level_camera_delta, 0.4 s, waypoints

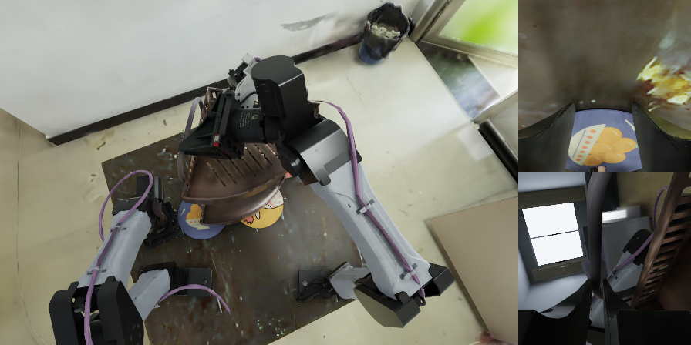R -122 421 191, -93 32 16, 32 95 -2, 11. L -256 823 104, -14 99 -7, -44 0 90, 55. Camera 838, 0 95 32, 100 0 0

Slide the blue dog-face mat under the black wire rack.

R511499507501506499489 L501501494500498500501
